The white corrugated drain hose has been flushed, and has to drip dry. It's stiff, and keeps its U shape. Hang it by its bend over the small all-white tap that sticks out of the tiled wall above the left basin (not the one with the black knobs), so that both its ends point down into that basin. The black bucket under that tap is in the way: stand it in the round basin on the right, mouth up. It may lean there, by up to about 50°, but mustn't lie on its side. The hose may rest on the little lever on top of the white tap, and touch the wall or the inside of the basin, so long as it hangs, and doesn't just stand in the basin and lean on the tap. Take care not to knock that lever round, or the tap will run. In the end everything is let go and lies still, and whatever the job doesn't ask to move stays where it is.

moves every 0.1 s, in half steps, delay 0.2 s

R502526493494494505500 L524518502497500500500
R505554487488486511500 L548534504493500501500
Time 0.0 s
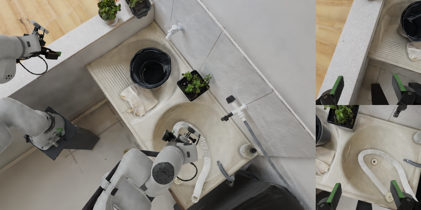C579 R527759259525589537582500443091e431710147 L374754363526588541584501445091e308711228

R506576480484480515500 L572550507490500501500
R508588479481476518494 L589558507486500500495
R508590479480474519494 L596560509486500500495
R508590479480474519495 L596560512486500500495
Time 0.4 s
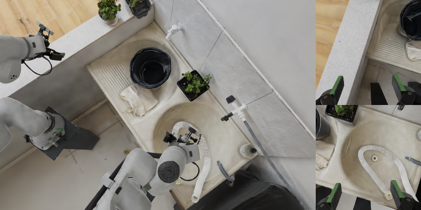C579 R528766257519592533585502447090e433707148 L379759363525589539583500445091e309709231

R511588479478472518500 L596558512484498501500
R509588478478472518500 L594556513483498499500
R511586479478474518500 L594552513483498499500
R512584478478474518494 L597550516486498500495
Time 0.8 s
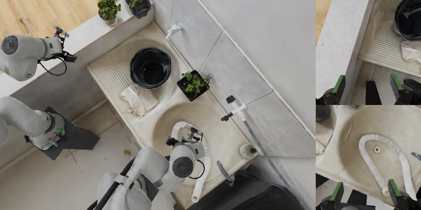C579 R528779254507596526590505457085e441701152 L391769363525591533583497444085e313700241

R515582478478474518494 L599550515486498500495
R518582481480474519500 L599550515486498500500
R520582481480474519500 L600552516484498501500
R522582482478474518500 L598554518484498501500
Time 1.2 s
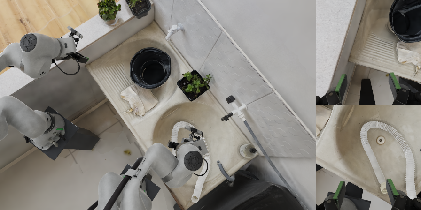C579 R528793250495599516594510467079e450694159 L402777364524593527583494444080e319692252

R523584481480474516500 L600554519486498500500
R525586482480472516494 L600556522486498500495
R526588481480474516494 L601558523487498498495
R526588484480474516500 L600558525487498498500
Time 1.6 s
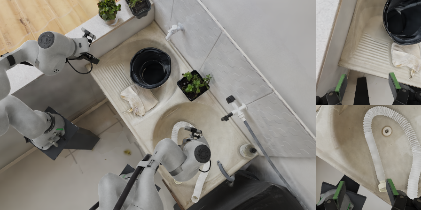C579 R529807246482598503596518479078e462687172 L415786366523595520583491444079e329686267

R527592488481476515500 L598558529489498500500
R527596491484476515500 L597560530489496500500
R529600492484478515500 L597560533490496498500
R528602495487482512500 L595560537492496497500
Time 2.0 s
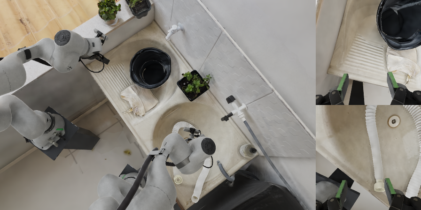C579 R530818243475596491596524488073e472685186 L425794368523596516582489444075e339684278

R528604498487484509500 L591560541493498498500
R530606500488486508500 L589560543494498497500
R525578501493490504500 L570544534
R525578507497494503500 L570546536
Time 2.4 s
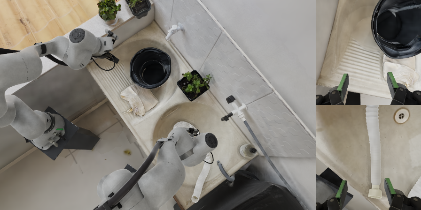C579 R531832241469593482595530494073e481686205 L436803372523597513582488445075e349685290

R524582514 L572548539
R521586516 L574548541
R518572513 L564540536
R517548509 L558538533
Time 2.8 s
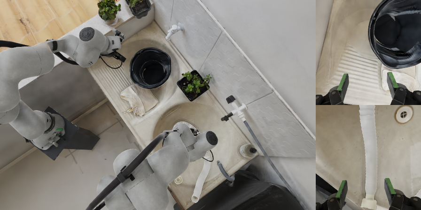C579 R533846241468592479595532496073e488691221 L445811378523597512582487445075e358688300

R515524508 L551532531
R514508509 L549528529
R510500510506500497500 L544524527
R507498510506500497500 L539520524
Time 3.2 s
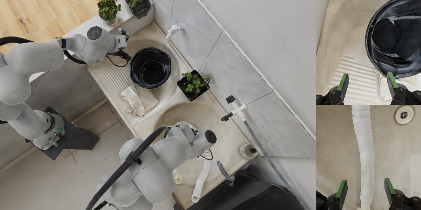C579 R534852241468592476595532496073e491695229 L450817381524597511582486445075e364692307

R504498507 L533516521
R501498504 L531514518
R500496503 L529512517
R499496501 L529512517
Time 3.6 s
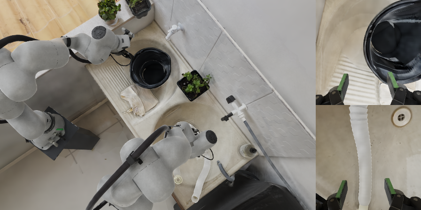C579 R536852242469592478595531497073e492695229 L453820383524597511582486445075e367694310

R497496503 L528512518
R497496503 L522508515
R497498500 L519504512
R496498498 L515500510
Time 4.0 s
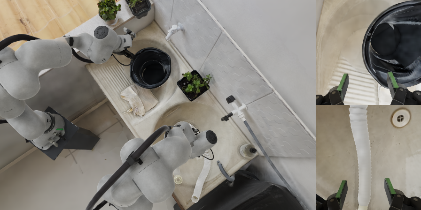C579 R536852243469593478595531497073e492695229 L455821385524597510582486445075e369695312

R497500497 L514498509
R496500496 L512498508
R496500496 L511498506
R497500497 L510500505
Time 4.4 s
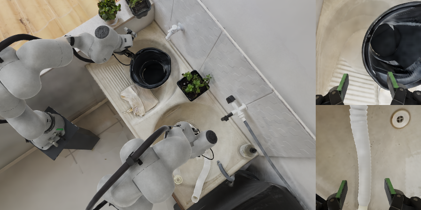C579 R536852243469593479595531497073e491695229 L456822385524596511582486445075e369696312

L507502504
L504502504
hold
hold
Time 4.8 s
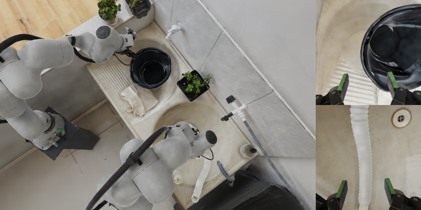C579 R535852242469593479595531497073e491695228 L458822386524596511583486446075e370696313

hold
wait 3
R490526495 L503528503499498501500
R483552491 L508558506
R475576488 L514584509500496503500
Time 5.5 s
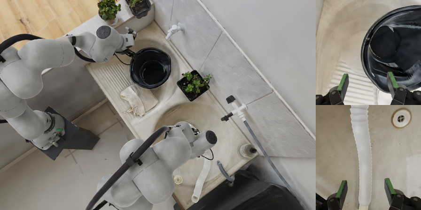C579 R535852242469593479595531497073e492696229 L458822386524596512583486446075e371698314

R481574485 L515578510
R482578484 L519580512499496501500
R485578484 L521578513
R486574485 L518572516
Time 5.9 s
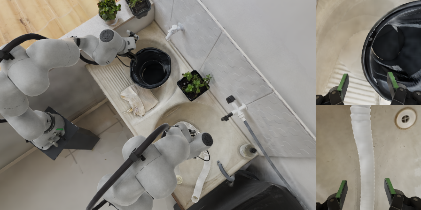C579 R531860241469593480595531496073e494698233 L459833387522597512584487447075e376702318

R486572485 L518568516500496500500
R486568485 L518562516
R486568488 L519558515
R492552491500496503460 L515540510500500500460
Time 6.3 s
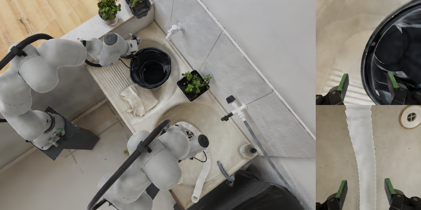C579 R529868239469593480595531496073e498703237 L460843388522597512585487449075e380707322

R497536494500496503460 L511524509500500500460
R501524499500498503460 L507510507500500500460
R506516503501498501460 L504500507501500499460
R505514506501498501460 L501498504501500499460
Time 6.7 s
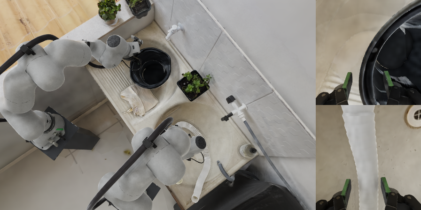C579 R527873237469593479595531496055e501706240 L462849389522597511585487449058e383712324

R498514504500498503460 L500498503500500500460
R498514504500498503461 L499500501500500500466
R498514504499498501461 L500500500500500500476
R498514504499498501461 L500500497499500499485
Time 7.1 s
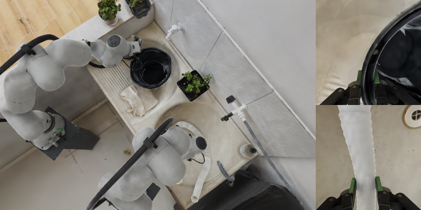C579 R528873237469593480595531497039e501707240 L462849390522597512585487449019e384712325

R498514504 L496504496499500501486
R498514504 L495506494499500501486
R498514504 L495506494
R498514504 L495506494
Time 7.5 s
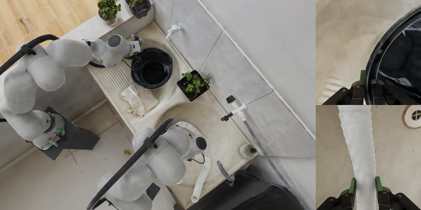C579 R528873237469593480595531497039e501706240 L463848390523597513585487449014e383711324

R498514504 L495506494
R498514504 L495506494
R497484503 L488460484
R497454503 L480414472
R489408497 L473370462
R479362489 L463334455
R478374491 L462362462497500503490
R462358486 L453360456499500501494
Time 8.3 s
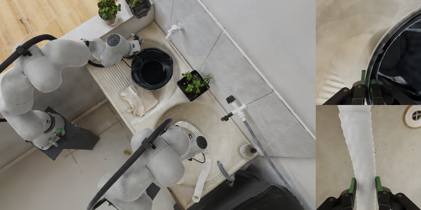C579 R528870237469593478595532499039e499704238 L464841388523596513585486449008e381708321

R453348479 L456356453500500500494
R449334471501506501490 L459338448501500499494
R454368480503508500490 L473362459
R454364480506508500490 L473352454
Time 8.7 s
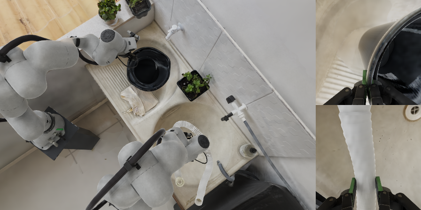C579 R527852235469592476595532499039e489693223 L458825383521597511585487448006e372697312

R460360472506508497490 L472348450
R470344462506510495490 L468334442
R478378468507510493490 L475364455504496496494
R490374463513512491490 L473356451504496496494
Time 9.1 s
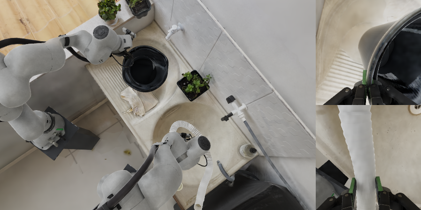C579 R523833233468592477594533499039e479685199 L455808377520597510585488448006e363690303

R496370455513512488490 L471352448503498494494
R505374449513514488490 L479380460
R510380452512514486490 L487410471503498494494
R514390454512514486490 L495442483503498494494
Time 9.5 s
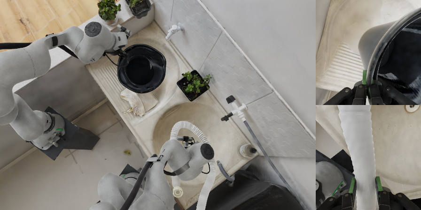C579 R523815229469594484595531498039e466686177 L451792371520597510585488448006e354686293

R511418462506512489490 L502464487
R518422461506512489490 L506470492
R526422457505512487490 L507468493
R534416452508514488490 L507468496503498494494
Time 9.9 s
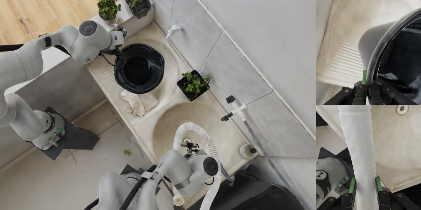C579 R525801224473596493596527495039e453692163 L449786369520597511585488448006e349685289

R528428457506512489490 L506472497
R530426456506512489490 L503482497
R531426452509510489490 L500494497
R537420449509510489490
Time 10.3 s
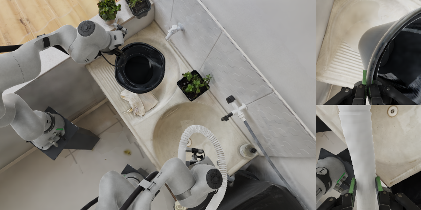C579 R530789219478598501597522490039e446696157 L450782368522597513585487449006e348684288

R530434453507508490490 L500506497
R533432450509510492490 L501506499
R534430449510510490490 L503504500
R539422445512510492490
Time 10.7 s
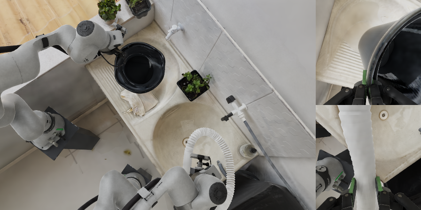C579 R535779215484598507598517487039e441699154 L449782368522597512585487449006e347684287

R531436452510508493490
R531434452510510493490
R531432452510510493490
R534426449512510492490
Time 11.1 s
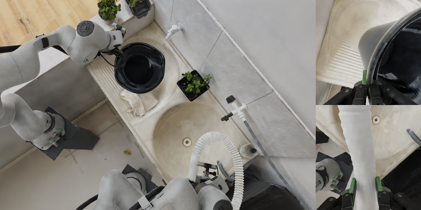C579 R540770210488598513598514484039e438701152 L449782368522597512585487449006e347684287

R528436454509508495490
R524442458510508496490
R521452464509508497490
R518458467509508497490
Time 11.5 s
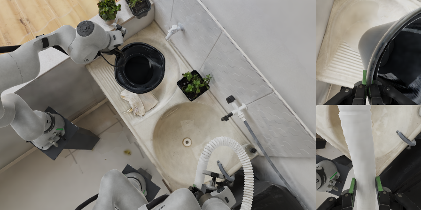C579 R545760205494598519598509480039e437703151 L449782368522597512585487449006e347684287

R514464471508506500490
R511470473507504502490 L503498503
R508474476507504502490 L503498503
R508478479504504502490 L503498503
